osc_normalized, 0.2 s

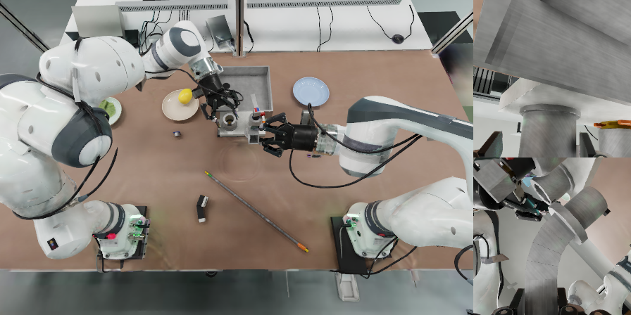R 227 -32 390, 19 97 -17, -64 -1 -76, 31. L 332 53 287, -75 -41 -52, 51 -86 -6, 70. Camera -54 20 937, 35 1 -94, -1 -100 -1

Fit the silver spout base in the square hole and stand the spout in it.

[0.000, 0.000, 0.000, 0.000, 0.000, 0.000, 1.00, 0.002, -0.001, 0.000, 0.000, 0.000, 0.000, -0.66]
